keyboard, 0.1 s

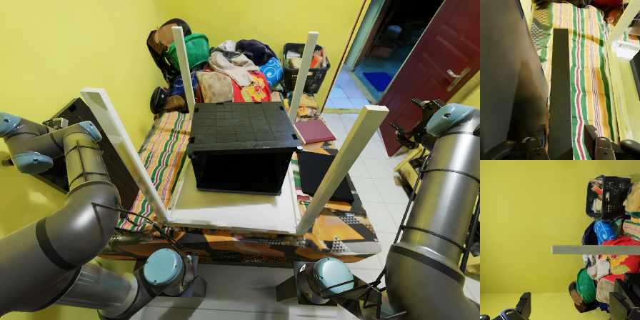R 539 348 502, -27 -1 96, 0 100 1, 88. L -651 632 563, 12 88 46, 99 -15 3, 47. Camera 974, 2 77 64, 100 -2 0

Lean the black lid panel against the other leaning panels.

R> x1 L> r3 s1 z41
